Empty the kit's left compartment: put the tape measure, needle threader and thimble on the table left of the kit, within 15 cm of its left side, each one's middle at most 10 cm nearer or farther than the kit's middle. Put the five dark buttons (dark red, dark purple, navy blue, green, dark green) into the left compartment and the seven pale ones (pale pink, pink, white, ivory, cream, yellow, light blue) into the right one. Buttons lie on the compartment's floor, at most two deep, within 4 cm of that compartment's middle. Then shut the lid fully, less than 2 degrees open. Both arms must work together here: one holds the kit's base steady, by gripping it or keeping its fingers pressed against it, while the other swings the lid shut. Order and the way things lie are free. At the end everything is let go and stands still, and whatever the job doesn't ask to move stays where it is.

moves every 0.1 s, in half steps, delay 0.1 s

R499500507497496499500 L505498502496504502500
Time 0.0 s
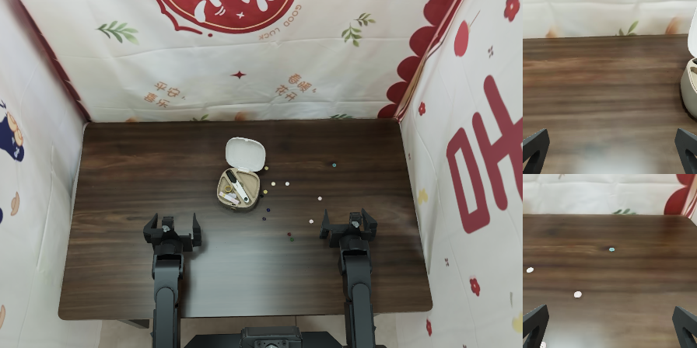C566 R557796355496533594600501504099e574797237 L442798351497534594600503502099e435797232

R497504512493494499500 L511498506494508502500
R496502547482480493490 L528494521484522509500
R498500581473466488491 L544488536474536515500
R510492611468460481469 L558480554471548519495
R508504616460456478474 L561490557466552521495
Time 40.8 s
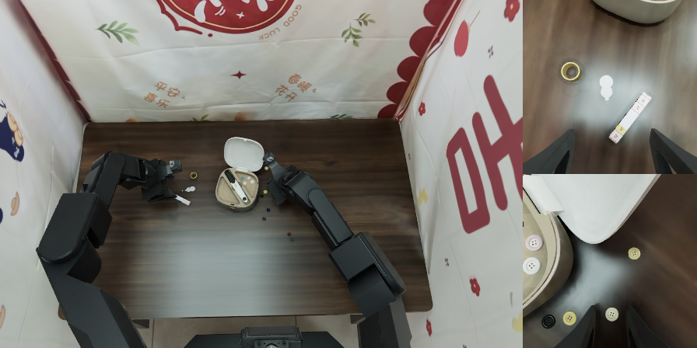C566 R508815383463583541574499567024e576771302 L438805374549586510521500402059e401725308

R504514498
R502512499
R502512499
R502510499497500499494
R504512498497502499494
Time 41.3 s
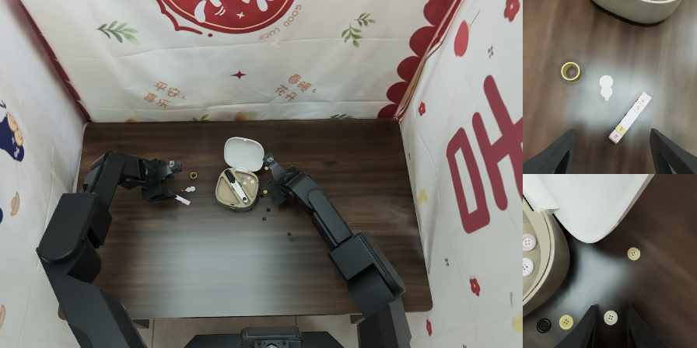C566 R509816383463583542574499567023e576772302 L438805374549586510521500402059e401725308

R504510498497502499489
R506510499497502499493
R506510499499502498493
R509510501
R508508499
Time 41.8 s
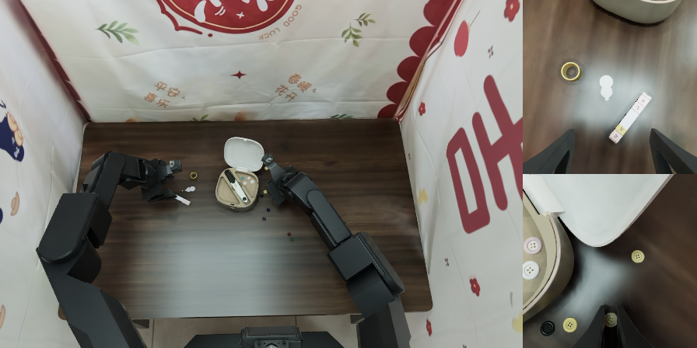C566 R508816383463583542574500567009e575772302 L438805374549586510521500402059e401725308

R508506499
R508488499
R508470499
R504434500
R498400505
R479396511509496507500
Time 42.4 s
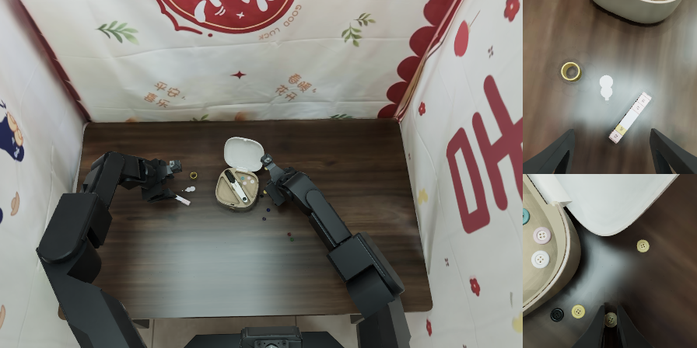C566 R507812379466587537574501567009e575772302 L438805374549586510521500402059e401725308

R476414510509496507500
R439430500510492509500
R402436490513486510500
R403460487510486509500
R423478492509488507500
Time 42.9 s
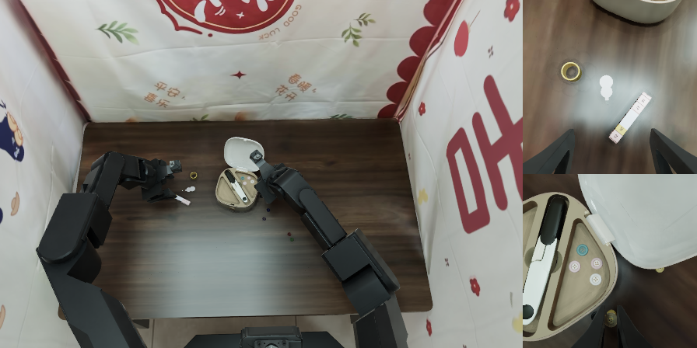C566 R497804377462584537571501570009e572771304 L438805374549586510521500402059e401725308

R476494504506496504500
R499502507
R506496508
R503488507
R503484507
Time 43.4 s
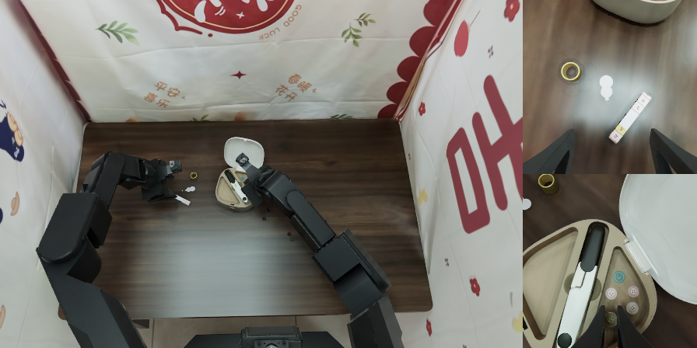C566 R490804377458582538569501572009e567772304 L438805374549586510521500402059e401725308

R503484507
R501484508
R501484508
R502488506
R502490504
R499492503
R499492503
R499492503
R499494503
R499496503
R501496502
R501496502
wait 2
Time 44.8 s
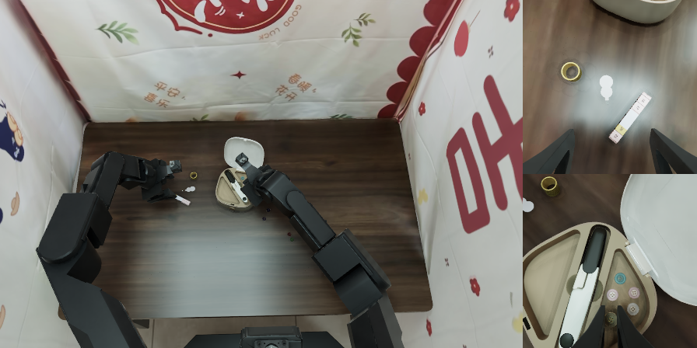C566 R490803377458582539569501573009e567772304 L438805374549586510521500402059e401725308

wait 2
R503508501
R503514503
R504514500499500498512
R506512499497500497512
R504512498497500499508
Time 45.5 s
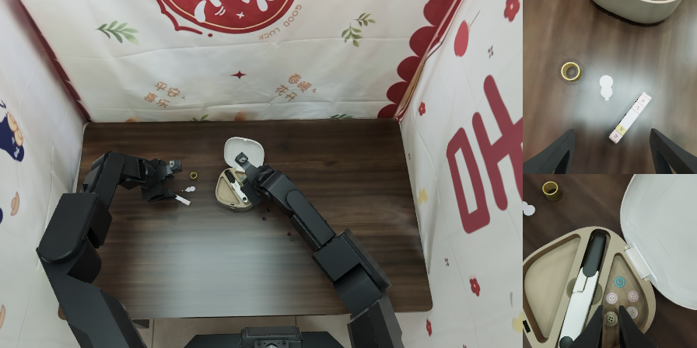C566 R490803377457581540568500573019e567772304 L438805374549586510521500402059e401725308

R502510499
R504510498
R504510498
R501498497
R501486497
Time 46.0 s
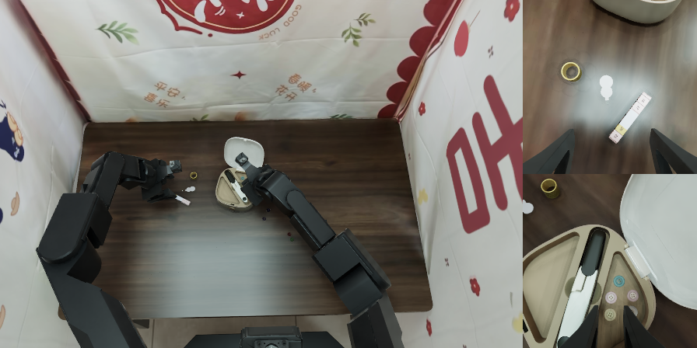C566 R490804377458582539568500573019e568771304 L438805374549586510521500402059e401725308

R509472501503498503500
R517464504506496508500
R558472523517490519500
R595484544525486528500
R611512572523490527506
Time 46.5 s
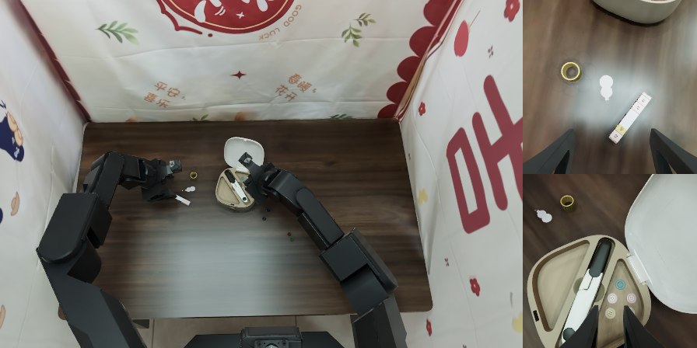C566 R495797379442570542559500581019e574769305 L438805374549586510521500402059e401725308

R589530591518492527506
R555536572506498515500
R533536547502502504500
R506536515
R494542502
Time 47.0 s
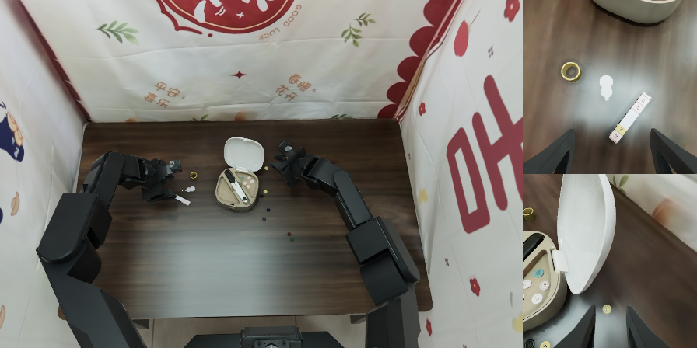C566 R509803394431555547556500583024e581763308 L438805374549586510521500402059e401725308

R473542498
R459546500
R465546500
R481544497
R499534498
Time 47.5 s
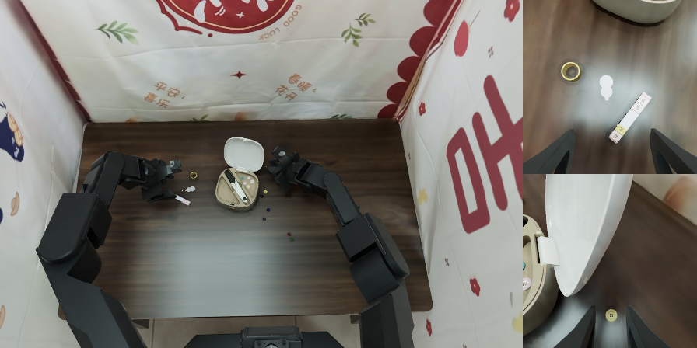C566 R504812395430555546555500583024e576762310 L438805374549586510521500402059e401725308

R499524498
R491508499
R487500499
R488500497
R488500497
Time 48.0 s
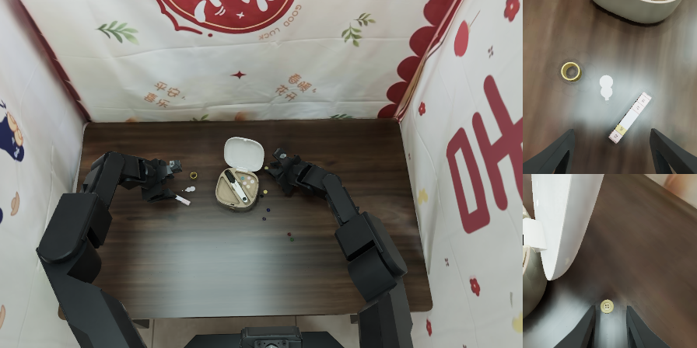C566 R506816395431556546556500583024e575762311 L438805374549586510521500402059e401725308

R488500497
R488500497
R492500497
hold
hold
hold
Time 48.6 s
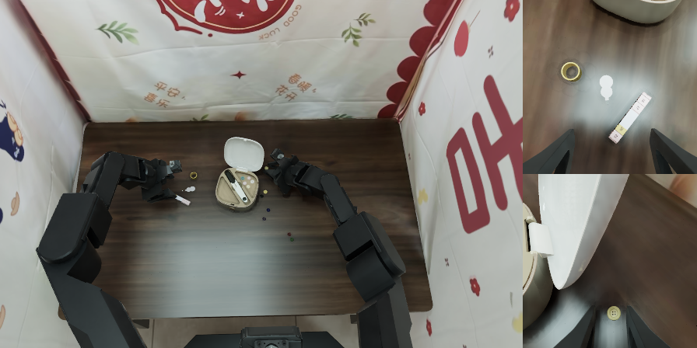C566 R504815394431556546555500584024e574762311 L438805374549586510521500402059e401725308

R502504504
R499508507
R499512507
R499516503
R501518497
R500520496
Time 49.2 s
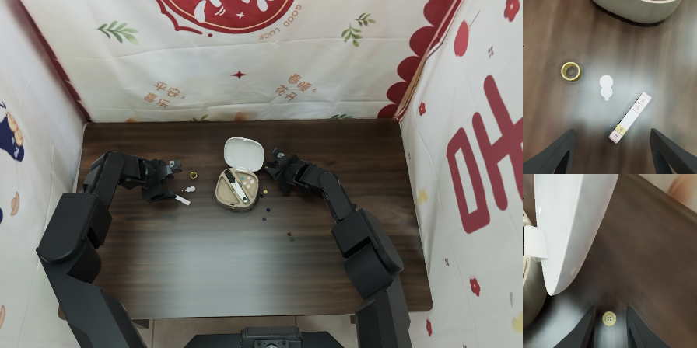C566 R504816396430554546554500584024e572760313 L438805374549586510521500402059e401725308

R501522493497500497494
R501522493496500495494
R504520494497502497489
R504518494497502497493
R507516495497502497492
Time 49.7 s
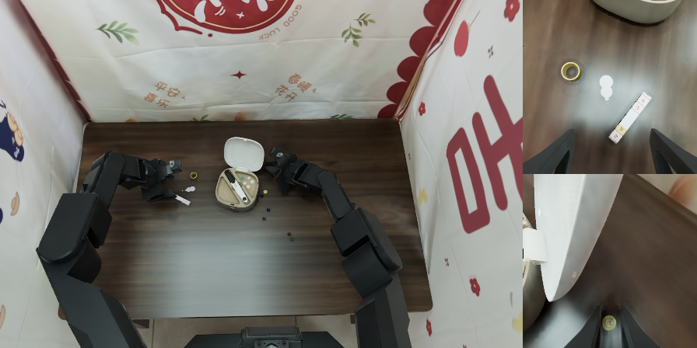C566 R503816396430554546554499584012e572760313 L438805374549586510521500402059e401725308

R507512497
R507510497
R507508497
R508490499
R506472498
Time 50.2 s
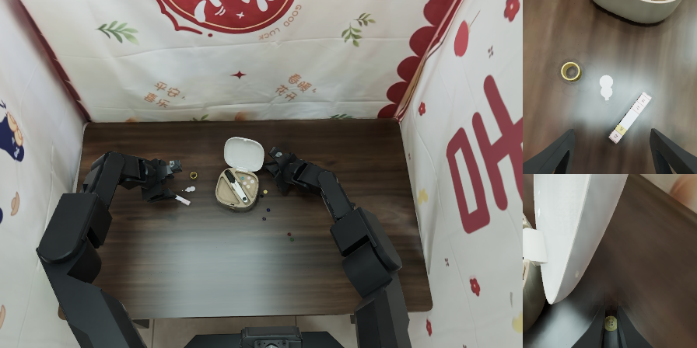C566 R503816396431556545554499584009e572760313 L438805374549586510521500402059e401725308

R515438494
R530408494503500507500
R539412490505502502500
R527432477502502499500
R495446428491502489500
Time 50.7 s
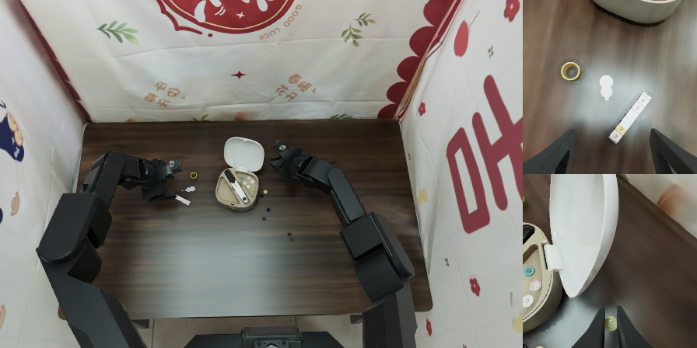C566 R507802393434561544555500583009e579763308 L438805374549586510521500402059e401725308

R484448396484506477500
R438454405487502479500
R402468433489502479500
R408498463492500486500e425520508
R411502475497492499500e437514505
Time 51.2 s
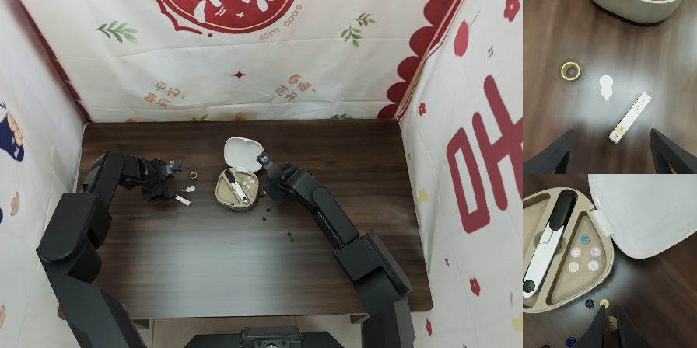C566 R500801376456582537563500577009e578770303 L438805374549586510521500402059e401725308

R472510495
R503518503
R515514504
R510504502
R510502502
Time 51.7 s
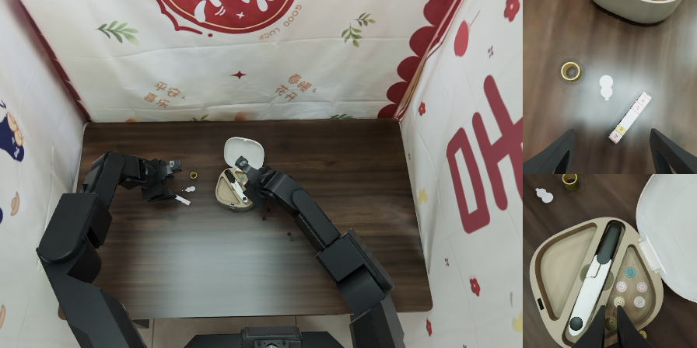C566 R490801374454582535561501579009e570772304 L438805374549586510521500402059e401725308

R509502501
R510502502
R510500502
R510500502
R510500502
R505500502
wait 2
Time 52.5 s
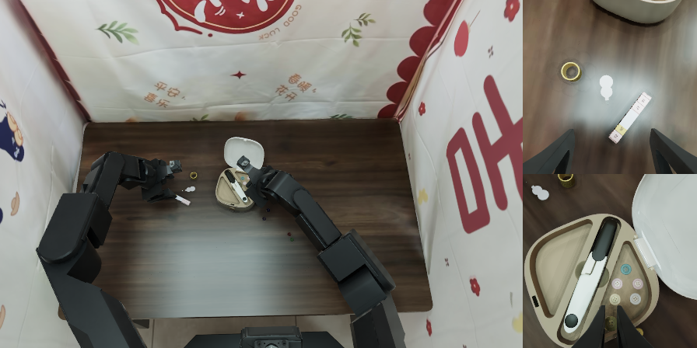C566 R491802374455582535561500579009e570772304 L438805374549586510521500402059e401725308

hold
R503510497
R507522495
R508522494500500500512
R506520493497500499512
R502514495497500499508
R499512494
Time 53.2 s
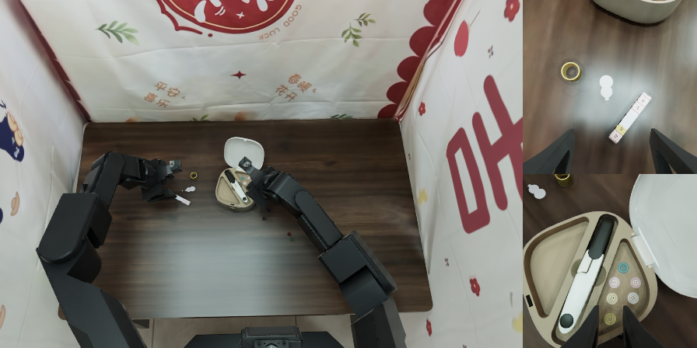C566 R492803374454581536561500579019e571772303 L438805374549586510521500402059e401725308

R499510494
R499510494
R500496496
R501480497
R500464500500498500500
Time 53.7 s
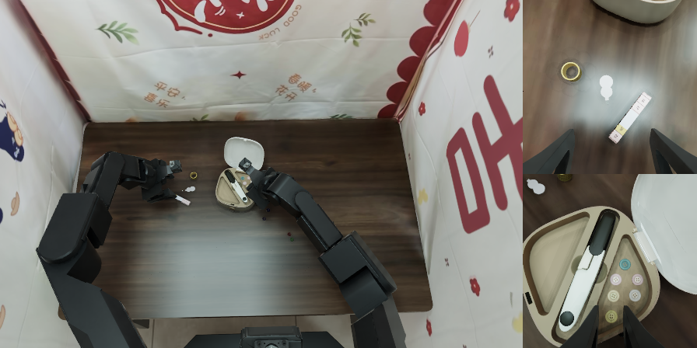C566 R493804373456583535561500579019e572772303 L438805374549586510521500402059e401725308

R499450503503494503500
R509460507503478503500
R522470515503466501500
R541478530503464497505
R545494524500458496505
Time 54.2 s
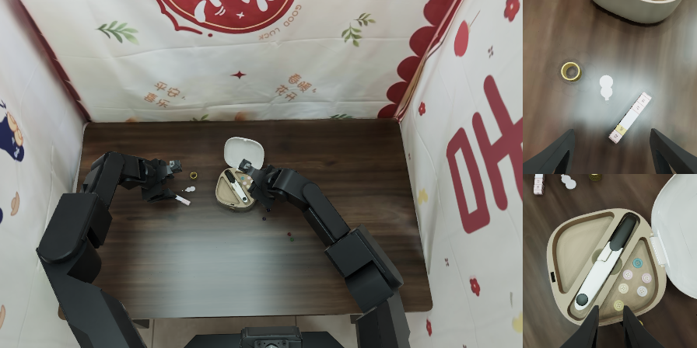C566 R495799372447582522539500592020e575766307 L438805374549586510521500402059e401725308

R542508521498462494505
R538514523498470494500
R525516518498482496500
R518518516500494496500
R506518508
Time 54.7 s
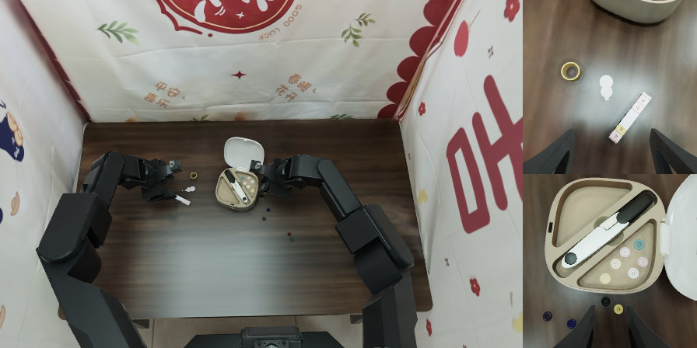C566 R502804373446584507514501599024e577756314 L438805374549586510521500402059e401725308

R499516509
R494524507
R493536505
R494538502
R488534498
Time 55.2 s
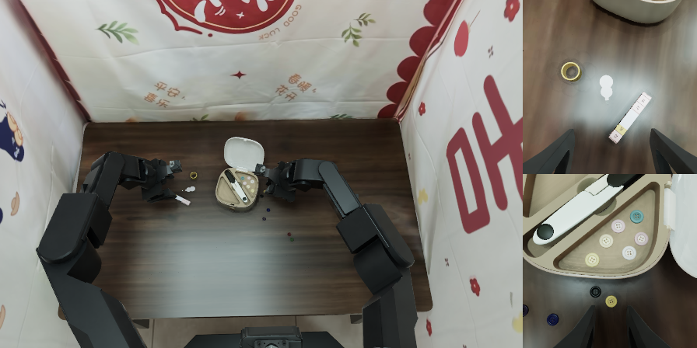C566 R506813375447584509516499599024e577756315 L438805374549586510521500402059e401725308

R480518498
R475508498
R478498499
R480494498
R478494499
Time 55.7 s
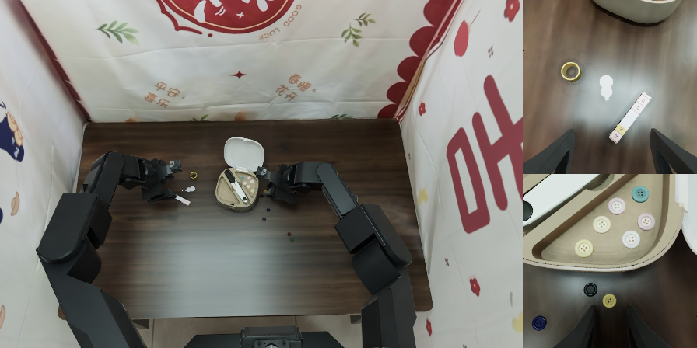C566 R505816375447584509515500599024e575756315 L438805374549586510521500402059e401725308

R478492500
R478492499
R480494498
R480496498
R487496499
hold
R505498502
R505498502
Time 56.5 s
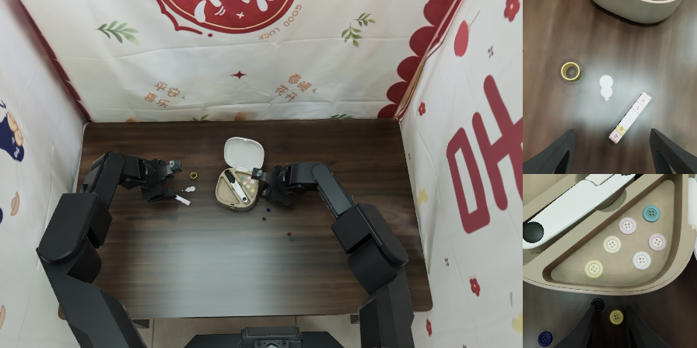C566 R502816374446584508514500599024e574756315 L438805374549586510521500402059e401725308

R503498503
hold
R503498503
hold
R507498506
R510498509
R510502509
R506506508
R504508505
R508512503
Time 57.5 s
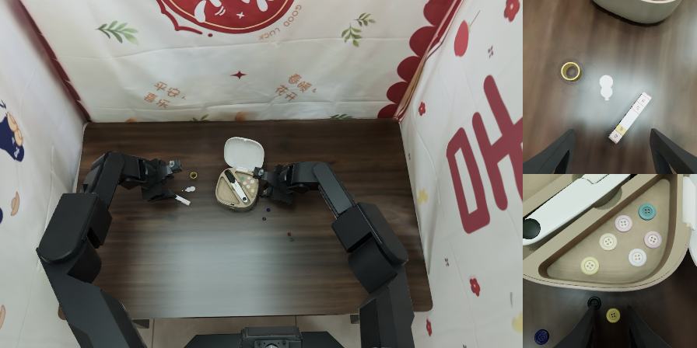C566 R503816375445583507513500599025e574755316 L438805374549586510521500402059e401725308

R510516502
R510520502
R509520501498502496493
R510520498498502494493
R508518499498502494488
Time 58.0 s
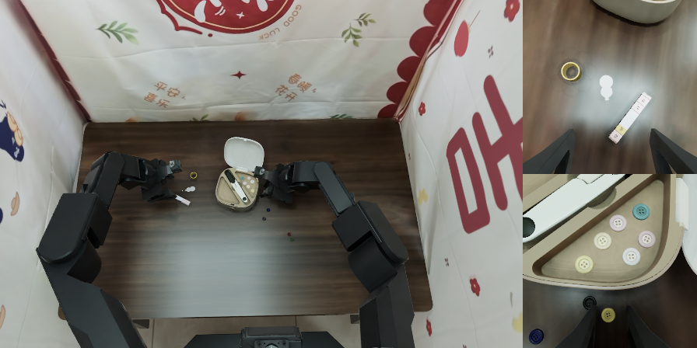C566 R503816376444582508513499599019e574754316 L438805374549586510521500402059e401725308

R508516499498502494492
R508516499498502494492
R508514499
R506512499
R506510498
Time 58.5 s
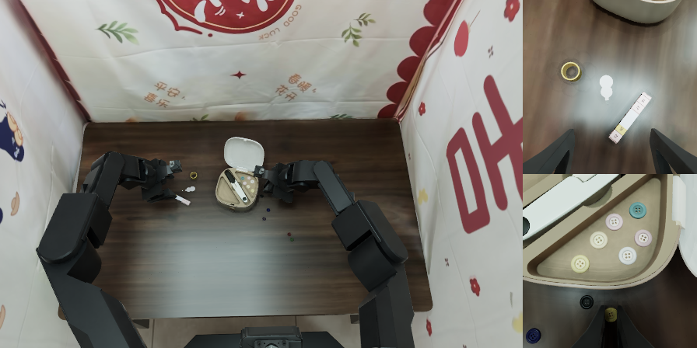C566 R503816377445583508513499599009e573754316 L438805374549586510521500402059e401725308

R506510498
R506510498
R506510498
R506510498
R506510498
R506510498
R506510498
R506510498
R506510498
R506510498
R506510498
R506492498
R506474498
R498438496
R493406499503498507500
R496412506506502508500
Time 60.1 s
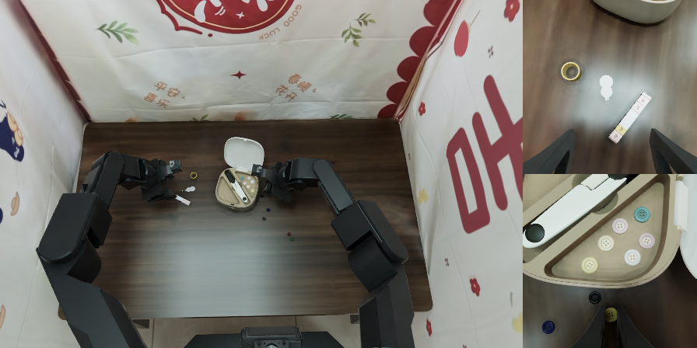C566 R503811375449586506514502599009e574754316 L438805374549586510521500402059e401725308

R496432506505504507500
R488442503505516507500
R482444503506528508500
R473462492505530511500
R470478491504534509500
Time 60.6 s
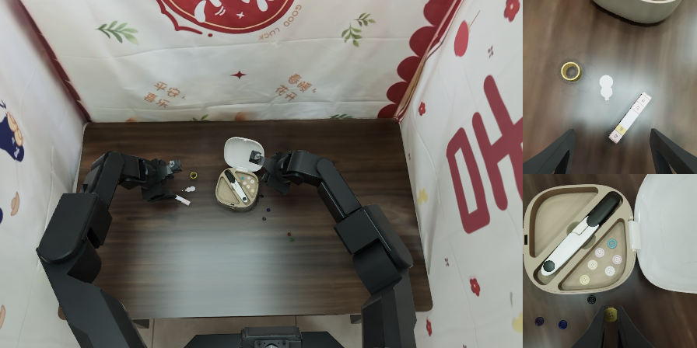C566 R501798378450585519536500593009e576759312 L438805374549586510521500402059e401725308

R464484492506536508500
R459482491507536510500
R446484486505528511500
R449488487505524511500
R468500492504516509500
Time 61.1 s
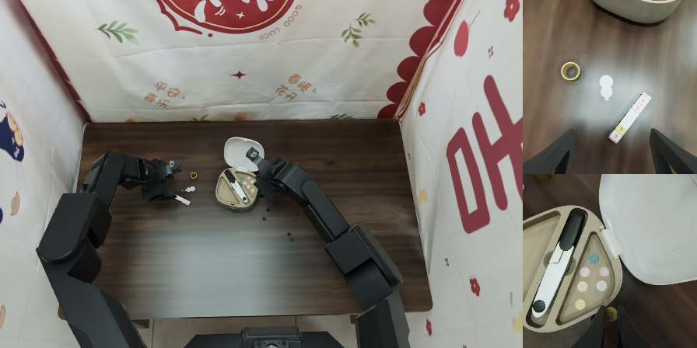C566 R497800379460584538567498575009e573768306 L438805374549586510521500402059e401725308

R478510490503504507500
R489510494
R489506494
R489502494
R488500492e488512492
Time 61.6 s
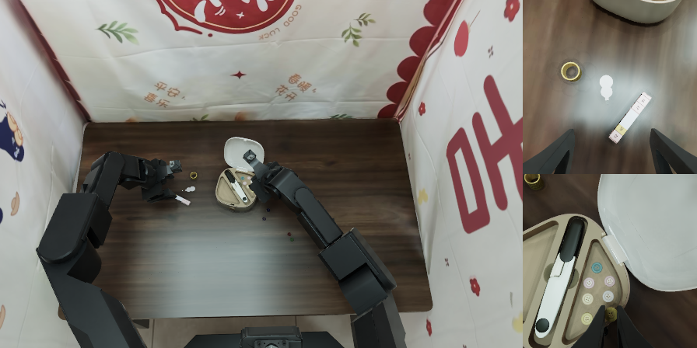C566 R496802379460582540569498573009e570771304 L438805374549586510521500402059e401725308

R488498492e488512492
R486496493499500507500
R492494497
R492492497
R491494495
